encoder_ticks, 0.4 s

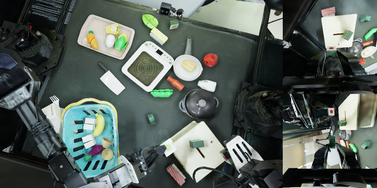R joints -42 40 -33 74 77 -1, 226 97 237, -57 76 -31, 15 -28 -95, 20. L joints 50 -20 28 1 77 0, 204 308 193, 7 -6 -100, -66 -75 0, 36. Camera 163 30 750, -13 -4 -99, -26 96 -1
1566,2503,1668,2889,2921,2040,20,2614,1817,2361,2056,2922,2051,36

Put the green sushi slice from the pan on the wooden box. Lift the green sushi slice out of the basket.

1559,2497,1679,2904,2918,2023,9,2619,1824,2352,2053,2921,2061,24
